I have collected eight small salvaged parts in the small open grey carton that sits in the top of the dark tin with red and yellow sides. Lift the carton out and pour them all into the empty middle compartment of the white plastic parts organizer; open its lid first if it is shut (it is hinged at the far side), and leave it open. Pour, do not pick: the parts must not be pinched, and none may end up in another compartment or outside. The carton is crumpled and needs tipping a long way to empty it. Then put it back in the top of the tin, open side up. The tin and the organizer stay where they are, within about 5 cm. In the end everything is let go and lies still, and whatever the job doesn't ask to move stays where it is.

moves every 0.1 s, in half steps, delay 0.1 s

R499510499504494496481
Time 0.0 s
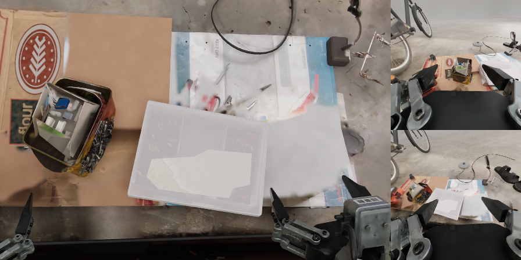C570 R549643285483558580598503518102e623605157 L447648282511531594599502487102e426618121

R499520496507490490481
R497544489510484485486e546442519
R496552487514478480500e548438523
R497564483513474476500
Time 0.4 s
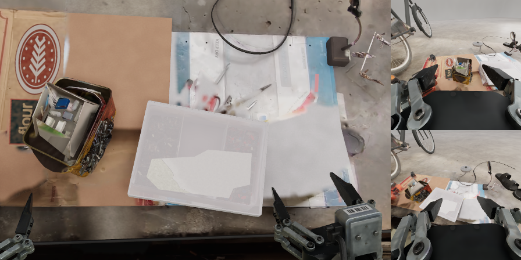C570 R548647285479551583595491529083e628599159 L447648282511531594599502487102e426618121

R497564483513476476500
R499562484514476478500
R496564484514476478500
R500564486516476476500
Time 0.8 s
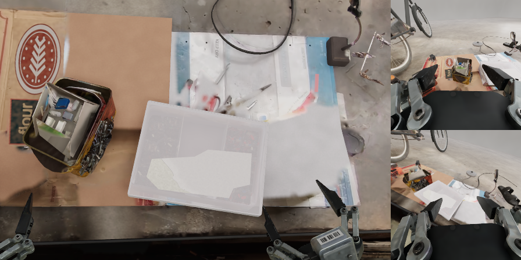C570 R547658282472545585585471543083e632594161 L447648282511531594599502487102e426618121

R499560487514476478500
R502560487514478478500
R500558489517478478500
R500560489516476476500
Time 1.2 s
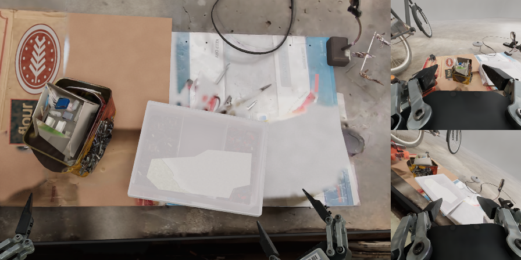C570 R545668280464539585571452552083e632594163 L447648282511531594599502487102e426618121

R502556490513478479500
R503538494509488486500
R501532496507490490500
R497526497509488489500
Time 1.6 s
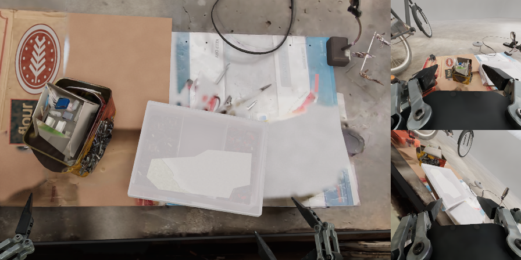C570 R545676278458536583558441555083e631596164 L447648282511531594599502487102e426618121

R501528496509490489500
R499522496506492492500
R500518497503494494500
R500514500506492494500
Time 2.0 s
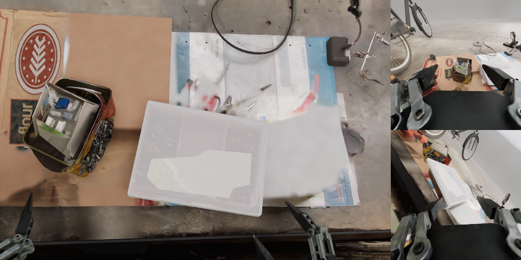C570 R545680278455535582551435556083e630598165 L447648282511531594599502487102e426618121

R500516497506492494500
R503518497504494493500
R501514499503496494500
R500506500
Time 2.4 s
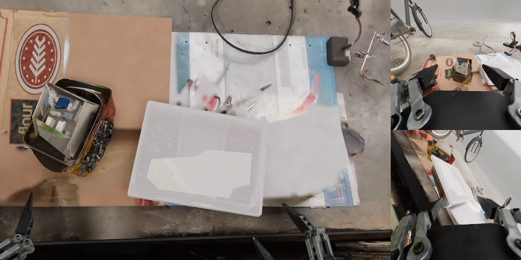C570 R545683277452535581545431556083e629599165 L447648282511531594599502487102e426618121

hold
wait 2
R496512507
R493522515
R491540525
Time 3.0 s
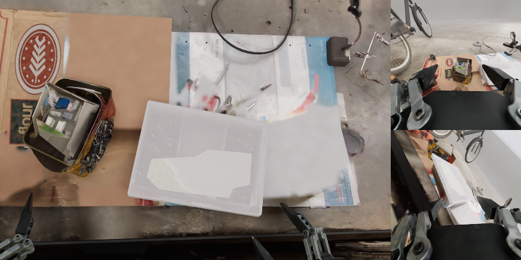C570 R544685278452534581545430556083e628602166 L447648282511531594599502487102e426618121

R493548535501498499500
R492538541
R495524544
R494498537499502504500
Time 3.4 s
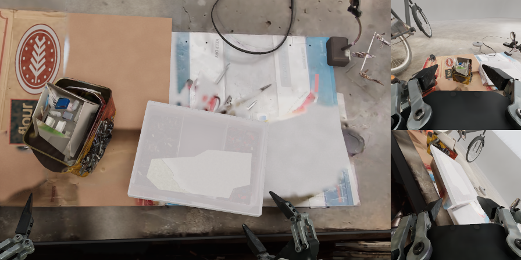C570 R542692286452534581544430556083e623608169 L447648282511531594599502487102e426618121

R494480528496502507500
R496456521490502513500
R497434520488502517500
R500416531487502521500
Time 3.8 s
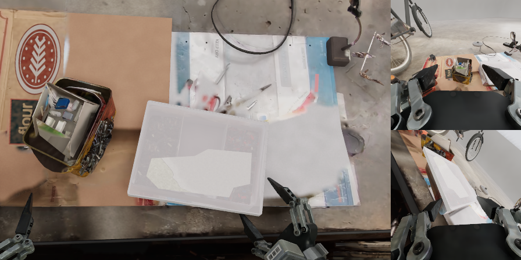C570 R541685290450536579551438560083e624607171 L447648282511531594599502487102e426618121

R500408540483504522500
R501406555481504524500
R499406562481504527500
R503420572480504525500
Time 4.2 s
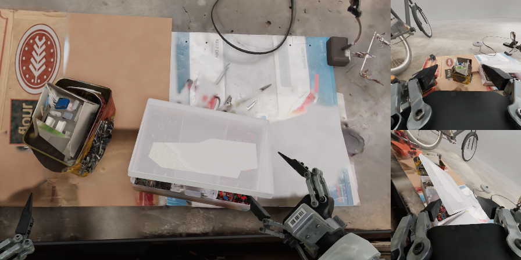C570 R541670299446538575562459567083e628602175 L447648282511531594599502487102e426618121

R505428579481504524500
R506444581483504520500
R506460578484506518500
R505472565487506515500
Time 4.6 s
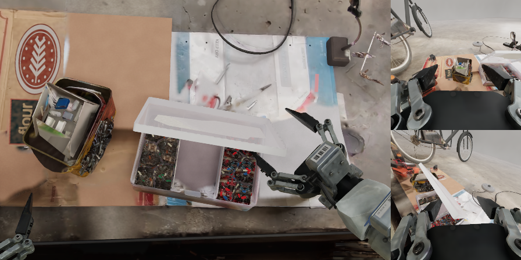C570 R541659313441540570569479569083e627604183 L447648282511531594599502487102e426618121

R505484565486504514500
R505490574481504515500
R506490569486506514500
R506506567484510513500
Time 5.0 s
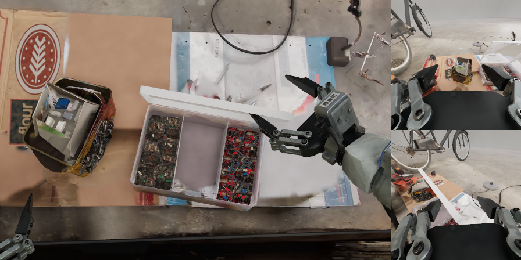C570 R541656326439541568572494569083e622609193 L447648282511531594599502487102e426618121

R503524567479512515500
R504520558483510514500
R508530554483514514500
R506544555479518515500
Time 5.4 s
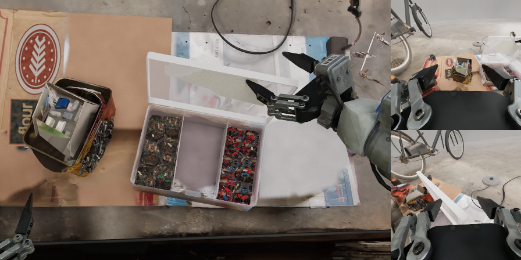C570 R541660337440544567577510563083e615614201 L447648282511531594599502487102e426618121

R502534540483514511500
R508538537481514513500
R508550543477518517500
R505538531484514513500
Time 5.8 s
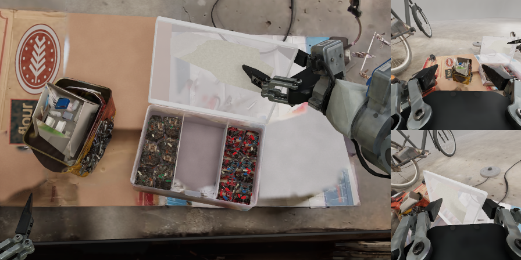C570 R541669346443547567582526551083e607618207 L447648282511531594599502487102e426618121

R508542523484516513500
R508554523479520515500
R501568518474524520500
R504566513476524521500
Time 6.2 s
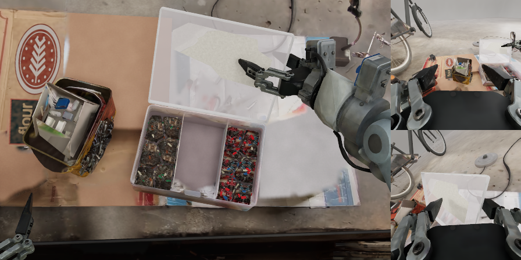C570 R542679350446551568584541536083e600622211 L447648282511531594599502487102e426618121

R506568506479522518500e474508514
R508570503479520515500e480504514
R524544482487510507500
R540516461494504503500
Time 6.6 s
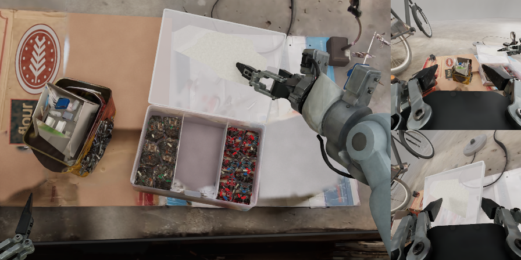C570 R543691350449554567582553519083e596624212 L447648282511531594599502487102e426618121

R536502471
R520470469
R512438458e556480454
R515436461e560474458
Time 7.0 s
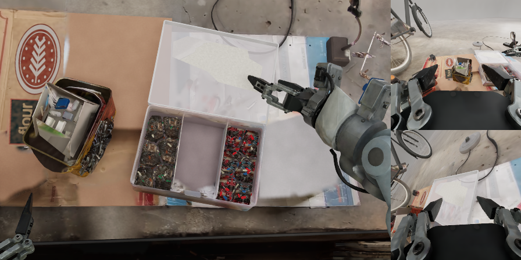C570 R550686342450555567582554517083e602623206 L447648282511531594599502487102e426618121

R500446469
R486472480
R496490493
hold
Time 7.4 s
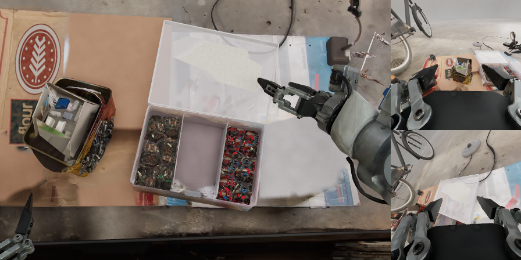C570 R550679339450554567583553518083e608620201 L447648282511531594599502487102e426618122

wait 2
L499508507e506506506
L494530525501500496500e518524521
L490558549501500493500e535546544
L491582568502502490500e547560566
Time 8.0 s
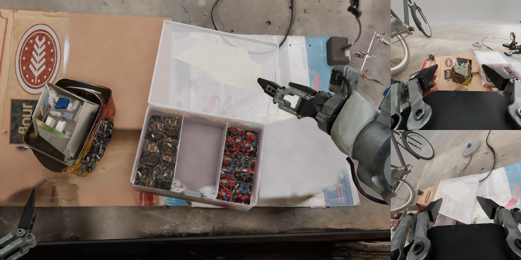C570 R550680339450554567583553518083e608620201 L446653287513530595599500487102e430623127

L499590579504504487500e554566581
L510590582503504486500e558562588
L522582577502506484500e554552587
L529560564502506484500e543538575
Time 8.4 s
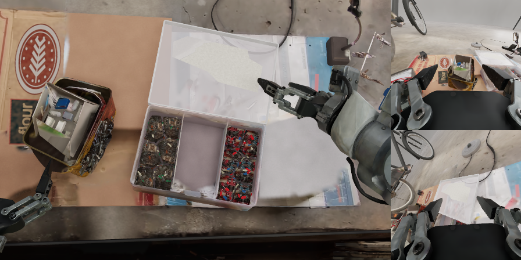C570 R550680339450554567583554518083e608620201 L450669303520525595598490482102e439633140

L518540541500502492500e526522550
L507518518e512508521
L501506504
hold
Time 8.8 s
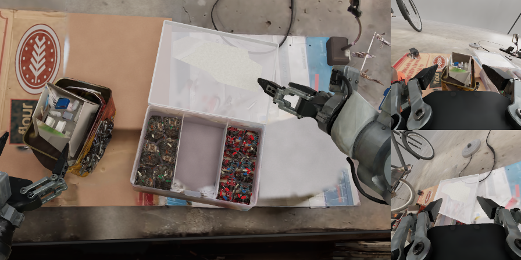C570 R550680339450554567583554518083e609620200 L452674308522524594597487481102e444637149

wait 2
R509486486503498497500 L504508510500504500500
R514472472504498493500 L507516521
R522458459504496490500 L510524533500506500500e447504538
R516450451506494489500e563450464 L515528536500510500500e432504544
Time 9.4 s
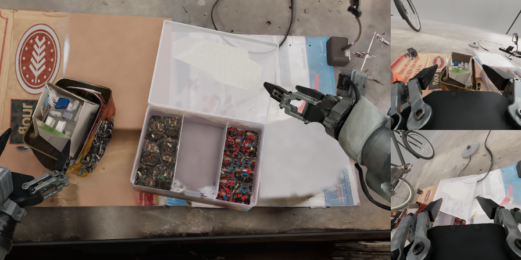C570 R553675333451555567584550520083e614617196 L453676312524524594597486479102e441638152

R520452452507494487500e565440467 L512530533499510501500
R518460446506492486500 L515526533499506499500
R515464441506492486500 L514522534500506500500e466502545
R519462448507494487500 L511520531500506500500e457498545
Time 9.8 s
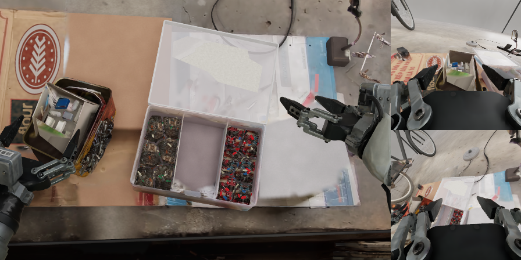C570 R558667323454557568588541526083e625606189 L456681318529524593595486473102e434639161

R518464449507494487500e547434468 L510520527
R516472454506496489500e544432474 L511516523
R513480459504496490500 L508510520500502500500
R506486463503496492500 L507508516e474496522
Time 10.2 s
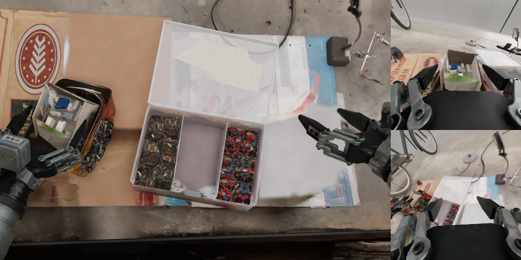C570 R562661314456558569590532530083e633595183 L457683323531524592595486471102e429639167

R509486475503496494500 L506506511e471494519
R507486482503498494500 L506506509
R507490485 L504504507
R503490486503498497500 L501504507500502500500
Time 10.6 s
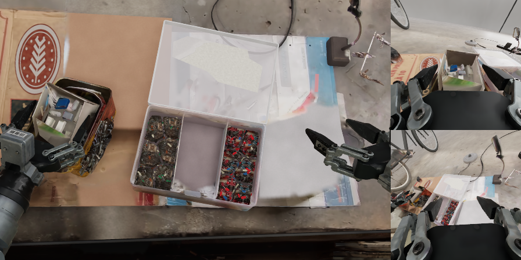C570 R564658310458559569591528532083e636588180 L458684325532524592595487471102e426638170

R506492489 L503502506e484496513
R506494489501498496500 L503502506e483496511
R506492489 L503504506
R503492492 L503504506
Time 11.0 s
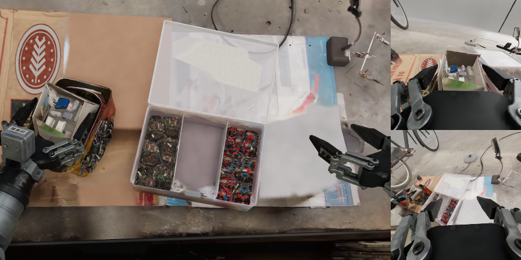C570 R565657307458559569591526533083e637585179 L459685326533524591594487470102e425638171

R503496497
hold
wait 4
L500500500500500500494
L500500500500500500494
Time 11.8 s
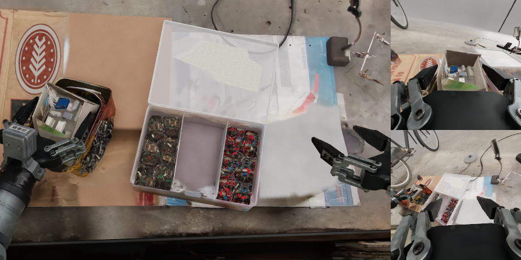C570 R565656307458559569591526533083e638583178 L459685327533524591594487470100e425638172

L500500500500500500488
L500500500500500500488
L500500500500500500488
L500500500500500500488
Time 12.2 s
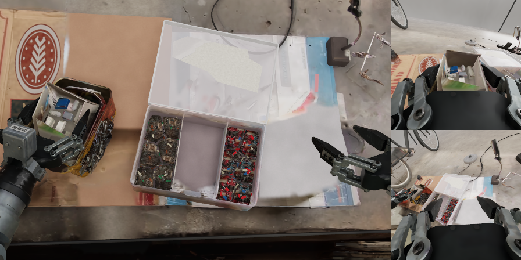C570 R566656307458559569591526533083e638583178 L459685327533524591594487470086e425638172

L500500500500500500488
L500500500500500500488
L500500500500500500488
L500500500500500500494
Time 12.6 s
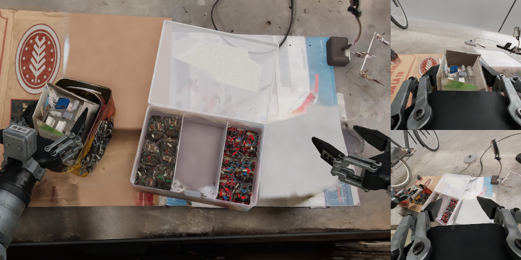C570 R566656307458559569591526533083e638583178 L459685327533524591594487470081e425638172

L500500500500500500494
L501486499500498500494
L501474499500498500504
L506448497500496500500
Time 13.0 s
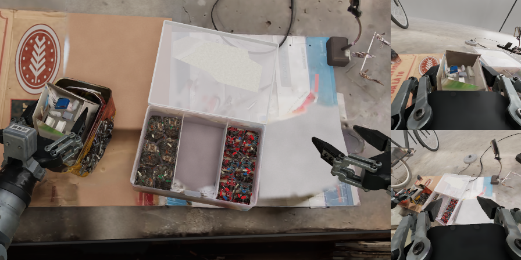C570 R566656307458559569591526533083e638583178 L459683326532525592595487471081e425638171

L507434499500492500500
L510436499503492500500
L513450499504494499500e493496487
L506474497e489496494
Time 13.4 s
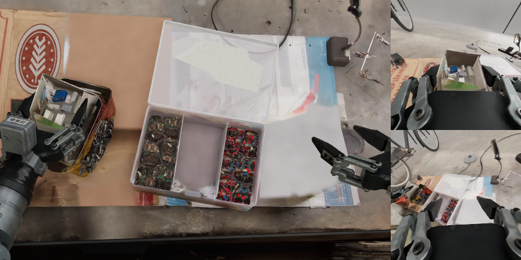C570 R566656307458559569591526533083e638583178 L460673326526524593596486477081e425638168

L506488497
L503498497
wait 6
L521502496501500507500
L543504492503500514500
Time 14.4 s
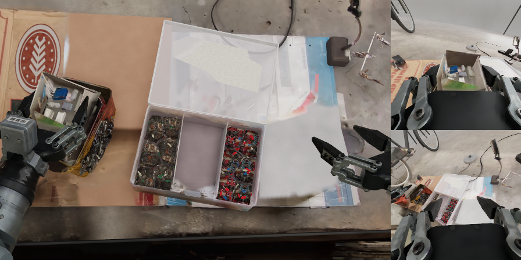C570 R566656307458559569591526533083e638583178 L461672326525524594597489477081e425638168

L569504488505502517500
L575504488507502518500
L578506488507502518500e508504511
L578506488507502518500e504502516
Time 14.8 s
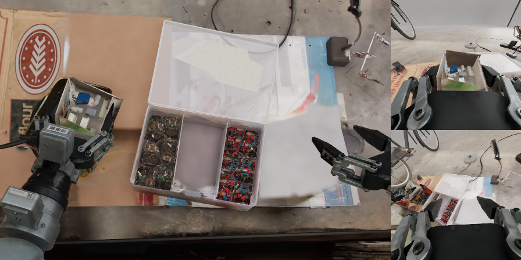C570 R566656307458559569591526533083e638583178 L474673324522523595597503476079e429639168

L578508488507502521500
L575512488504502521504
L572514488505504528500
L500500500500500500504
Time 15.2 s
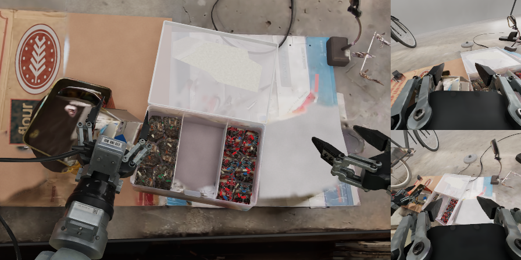C570 R566656307458559569591526533083e638583178 L489674322519522596594522476071e431640170

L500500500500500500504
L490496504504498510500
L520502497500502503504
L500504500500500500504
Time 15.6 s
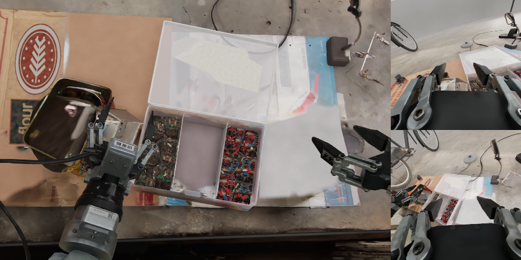C570 R566656307458559569591526533083e638583178 L489674321520522596594522475065e432640171

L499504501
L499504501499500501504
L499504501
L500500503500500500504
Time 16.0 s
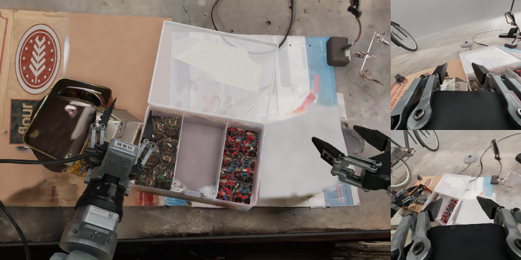C570 R566656307458559569591526533083e638583178 L489674321520522596594523475057e432640171

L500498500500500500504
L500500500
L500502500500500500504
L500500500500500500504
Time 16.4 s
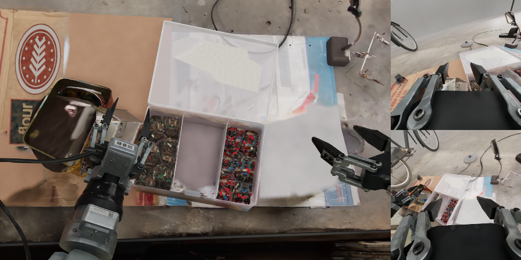C570 R566656307458559569591526533083e638583178 L489674322520522596594523475051e432640171

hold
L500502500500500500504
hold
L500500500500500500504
